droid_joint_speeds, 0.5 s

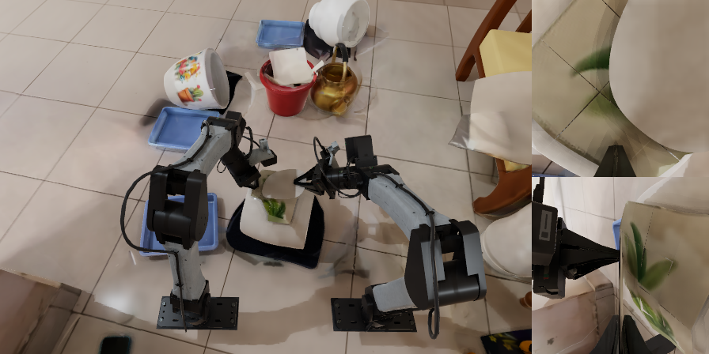R joints 10 85 54 -23 -53 41, 312 -39 300, 21 85 -49, -10 -48 -87, 4. L joints -12 111 88 -68 25 48, 336 86 238, -10 -40 -91, -85 -44 29, 0. Camera -109 36 1008, 52 2 -85, 1 -100 -2

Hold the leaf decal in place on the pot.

[0.01, 0.00, -0.02, 0.04, 0.01, 0.01, 1.00, 0.00, 0.00, -0.03, 0.03, 0.00, 0.00, 1.00]
